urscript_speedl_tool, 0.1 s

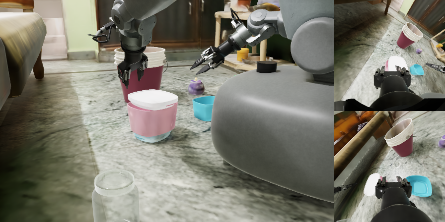R 114 230 1204, -77 61 15, 55 53 65, 49. L -111 226 975, -10 75 65, 74 -38 55, 48. Camera 448, 0 32 95, 100 0 0

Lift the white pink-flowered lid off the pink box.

speedl(in_tool([-0.029, -0.053, 0.045, -0.13, -0.10, 0.06]), a=5) # right
rq_move(128) # right
speedl(in_tool([0.000, 0.000, 0.000, -0.03, -0.04, -0.02]), a=5) # left
rq_move(128) # left
